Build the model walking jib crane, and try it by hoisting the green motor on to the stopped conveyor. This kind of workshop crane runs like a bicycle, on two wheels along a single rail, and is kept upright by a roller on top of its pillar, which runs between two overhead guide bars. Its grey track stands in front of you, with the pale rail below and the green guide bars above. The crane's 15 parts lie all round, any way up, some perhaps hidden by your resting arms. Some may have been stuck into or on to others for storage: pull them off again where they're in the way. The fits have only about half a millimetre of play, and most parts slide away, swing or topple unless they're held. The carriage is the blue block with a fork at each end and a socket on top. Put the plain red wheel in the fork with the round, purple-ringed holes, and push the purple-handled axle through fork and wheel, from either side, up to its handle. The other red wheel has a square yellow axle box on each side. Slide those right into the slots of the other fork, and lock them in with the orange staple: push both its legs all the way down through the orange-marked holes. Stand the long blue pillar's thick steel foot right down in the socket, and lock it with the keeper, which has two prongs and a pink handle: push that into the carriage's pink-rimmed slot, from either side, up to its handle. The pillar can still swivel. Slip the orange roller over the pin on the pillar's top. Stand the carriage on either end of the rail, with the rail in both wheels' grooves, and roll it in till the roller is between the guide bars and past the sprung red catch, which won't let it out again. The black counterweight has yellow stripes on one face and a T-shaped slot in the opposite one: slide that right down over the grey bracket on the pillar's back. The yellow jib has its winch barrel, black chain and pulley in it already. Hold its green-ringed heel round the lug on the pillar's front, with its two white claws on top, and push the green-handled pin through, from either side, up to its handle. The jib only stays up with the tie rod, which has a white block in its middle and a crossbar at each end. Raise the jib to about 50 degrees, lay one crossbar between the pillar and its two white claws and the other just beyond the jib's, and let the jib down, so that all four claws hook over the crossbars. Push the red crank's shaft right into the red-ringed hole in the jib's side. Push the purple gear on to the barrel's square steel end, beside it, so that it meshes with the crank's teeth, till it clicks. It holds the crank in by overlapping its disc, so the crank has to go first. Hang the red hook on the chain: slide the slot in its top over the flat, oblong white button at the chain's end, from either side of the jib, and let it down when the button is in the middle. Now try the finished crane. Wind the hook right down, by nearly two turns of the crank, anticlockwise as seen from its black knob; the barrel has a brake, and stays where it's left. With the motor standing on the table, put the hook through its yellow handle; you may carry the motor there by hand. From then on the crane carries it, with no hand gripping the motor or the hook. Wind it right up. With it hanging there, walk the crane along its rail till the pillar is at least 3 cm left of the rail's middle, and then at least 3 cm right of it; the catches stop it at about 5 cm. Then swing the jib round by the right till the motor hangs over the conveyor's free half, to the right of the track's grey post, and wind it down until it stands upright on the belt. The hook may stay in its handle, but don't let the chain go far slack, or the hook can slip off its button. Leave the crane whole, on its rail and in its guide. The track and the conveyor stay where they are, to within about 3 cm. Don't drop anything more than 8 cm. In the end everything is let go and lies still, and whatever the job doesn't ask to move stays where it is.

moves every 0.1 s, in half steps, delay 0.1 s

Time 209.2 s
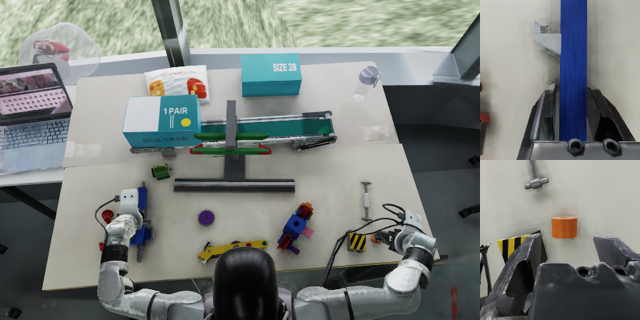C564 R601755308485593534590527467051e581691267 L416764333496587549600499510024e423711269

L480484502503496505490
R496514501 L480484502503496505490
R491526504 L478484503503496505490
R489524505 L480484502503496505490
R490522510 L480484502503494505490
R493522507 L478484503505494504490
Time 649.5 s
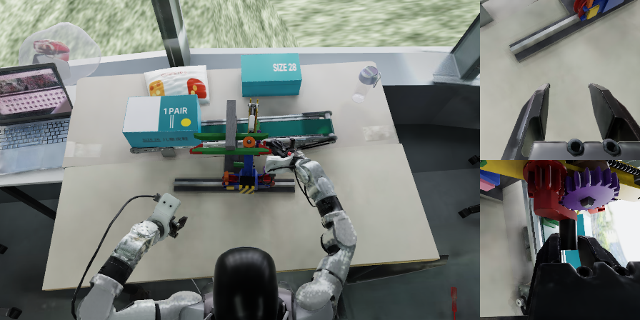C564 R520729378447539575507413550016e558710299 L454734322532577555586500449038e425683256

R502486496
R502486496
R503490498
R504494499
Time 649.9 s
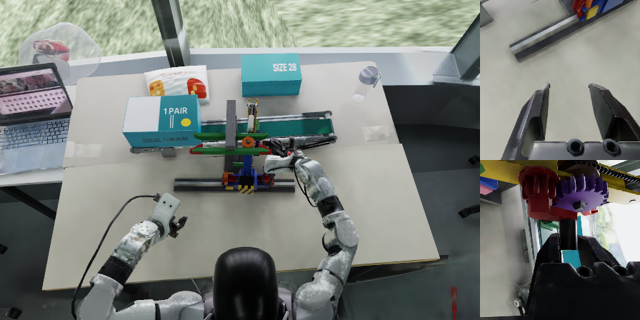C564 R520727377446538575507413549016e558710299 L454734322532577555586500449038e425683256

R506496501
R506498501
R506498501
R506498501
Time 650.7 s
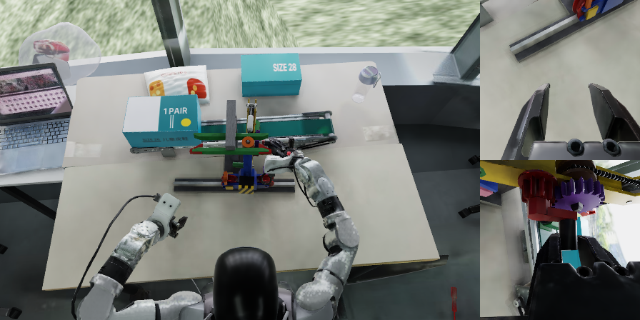C564 R519727377446538575507413549016e559710298 L454734322532577555586500449038e425683256

R507500503
R507500503
R508500502
R508500502
R507500503
R507500503
R508500502
R508500502
R507500503
R508500502
R508500502
R507500503
R508500502
R509500503
R507500503
R508502502
R508500502500502500534
R507500503500502500534
R508502502500502500526
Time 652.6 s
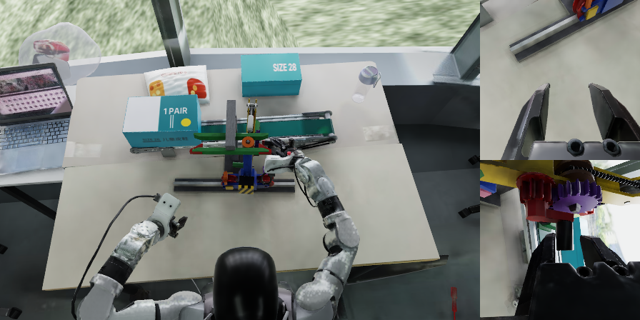C564 R519726377446538575507413549033e559710298 L454734322532577555586500449038e425683256

R508504502499504498507
R508506502
R508506502
R508508502
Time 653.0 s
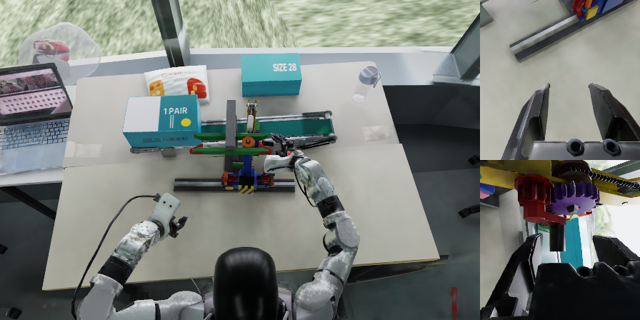C564 R519726377446537575508413549049e559709298 L454734322532577555586500449038e425683256

R508508502
R508506502
R508508502
R508508502
R508506502
R507506500
R507506500
R507508500
R508508502
R508508502
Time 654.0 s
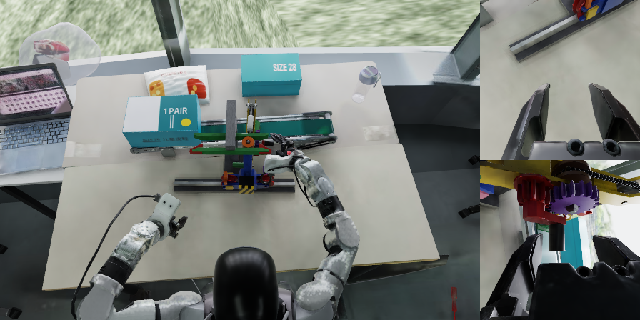C564 R520726377446537575508413549049e559709298 L454734322532577555586500449038e425683256

R508508502
R508508502
R508508502
R507506500
R504506499
R504506499
R507506500
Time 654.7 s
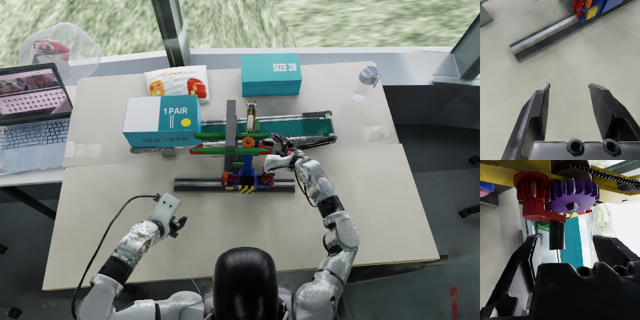C564 R520726377446537576508413549049e559709298 L454734322532577555586500449038e425683256

R504506499
R504506499
R504506499
R507506500
R507506500
R507506500
R507506500
R507506500
R515498483
R519490465
R537480465500498500500
R542476476
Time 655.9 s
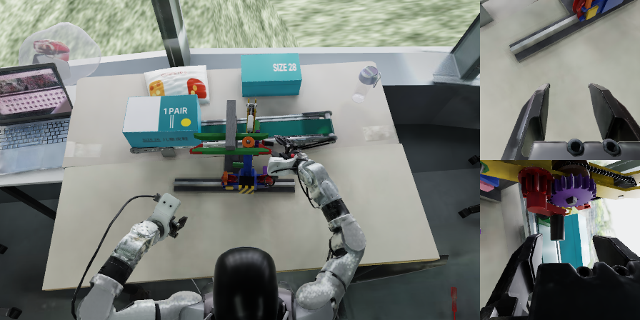C564 R523724373447538576507413548049e563709295 L454734322532577555586500449038e425683256

R548478489
R539488493
R537496497
R533500499
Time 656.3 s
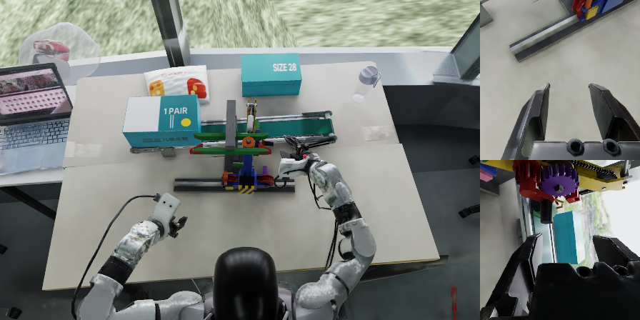C564 R529720372445536575507412547049e567707293 L454734322532577555586500449038e425683256

R533500502
R530502501
R527500501
R526498502
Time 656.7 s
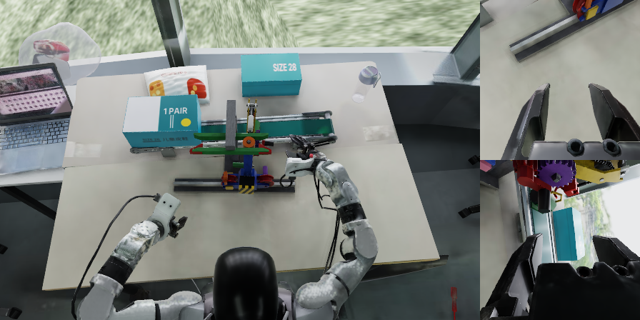C564 R533719372445537575507413548049e568706292 L454734322532577555586500449038e425683256

R526498502
R524498500
R517500500
R513500501
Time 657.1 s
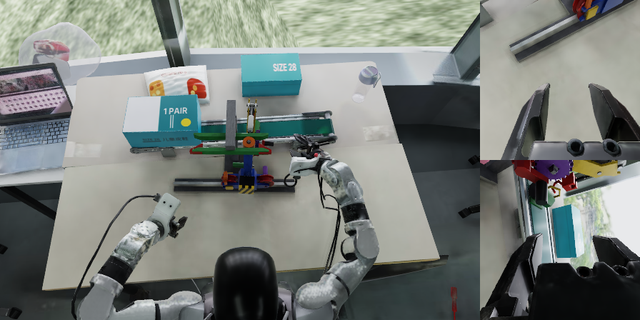C564 R536718372445537575507413548049e568706292 L454734322532577555586500449038e425683256

R510502500
R507502500
R507502500
R507502500
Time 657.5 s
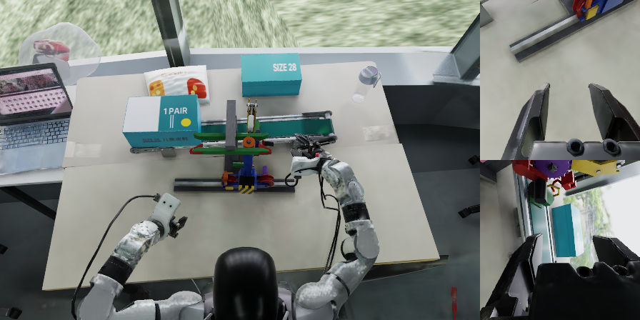C564 R536718372445537575507413548049e568706292 L454734322532577555586500449038e425683256

R507504500
R507502500
R507502500
R507504500
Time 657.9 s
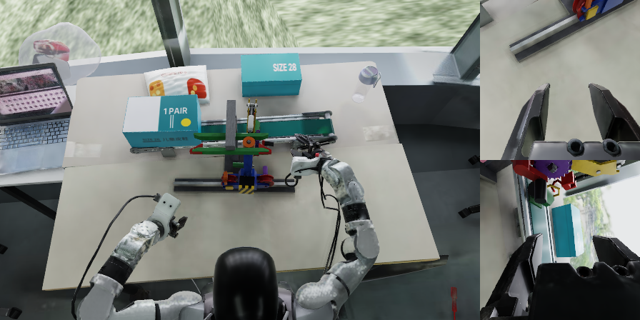C564 R536718372445537575507413548049e568706292 L454734322532577555586500449038e425683256

R507502500
R507504500
R507504500
R507502500
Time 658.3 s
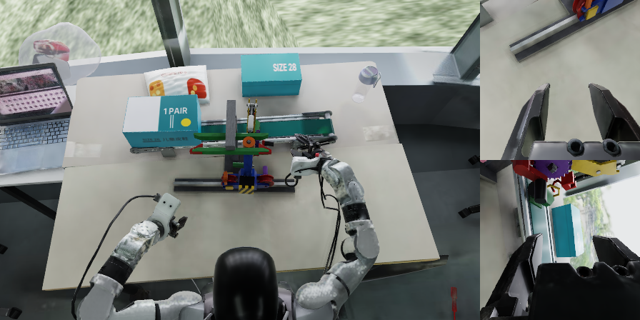C564 R536718372445537575507413548049e568706292 L454734322532577555586500449038e425683256

R507502500
R507504500
R507502500
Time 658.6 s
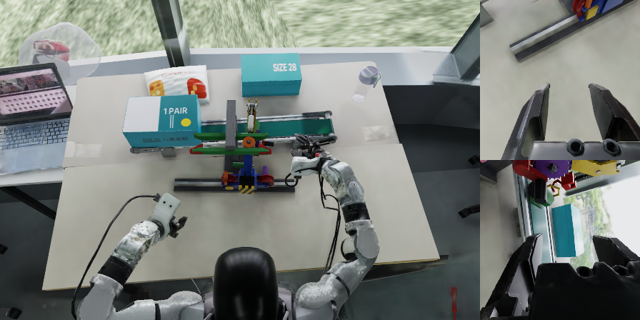C564 R536718372445537575507413548049e568706292 L454734322532577555586500449038e425683256

R507502500
R507504500
R507502500
R507502500
R507504500
R507502500
R507502500
R507504500
R507504500
R507502500
R507504500
R507504500
R507504500
R507502500
R507504500
R507504500
R507502500
R507504500
done
